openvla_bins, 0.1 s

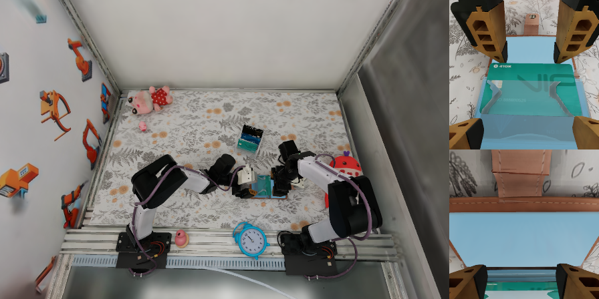R 203 147 971, -27 46 84, -3 87 -49, 53. L 121 143 971, 88 22 42, 1 88 -48, 66. Camera 946, -1 -48 -87

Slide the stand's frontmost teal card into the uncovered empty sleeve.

128 128 128 128 128 128 143 128 128 128 128 128 128 181
